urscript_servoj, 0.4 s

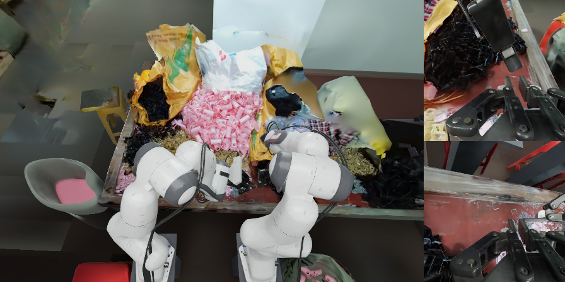R joints -11 7 -9 -144 20 112 -37, 301 -283 105, -44 49 -76, 10 86 50, 12. L joints -38 21 -10 -136 -118 137 -23, 303 -246 94, -7 -86 -50, -100 8 0, 17. Camera -143 2 1241, 54 -2 -84, -1 -100 2
servoj([-0.1911, 0.1220, -0.1561, -2.5064, 0.3432, 1.9626, -0.6422]) # right
rq_move(220) # right
servoj([-0.6555, 0.3667, -0.1698, -2.3697, -2.0546, 2.3919, -0.3969]) # left
rq_move(204) # left

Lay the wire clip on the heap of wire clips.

servoj([-0.2011, 0.0697, -0.1909, -2.6479, 0.3766, 2.1279, -0.2874]) # right
rq_move(219) # right
servoj([-0.5727, 0.1963, -0.1111, -2.5537, -1.8928, 2.3642, -0.4528]) # left
rq_move(254) # left
